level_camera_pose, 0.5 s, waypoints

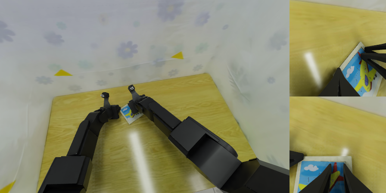R -64 657 333, -44 78 45, 79 10 60, 21. L -140 662 303, 41 69 59, 90 -42 -13, 0. Base. Camera 678, 0 87 50, 100 -1 0
R484664333456578545579510560021 L465665326541569559590458487000 B500500500

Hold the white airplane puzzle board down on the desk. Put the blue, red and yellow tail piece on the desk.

R485666333458579544579509560022 L464668323541571558590458488000
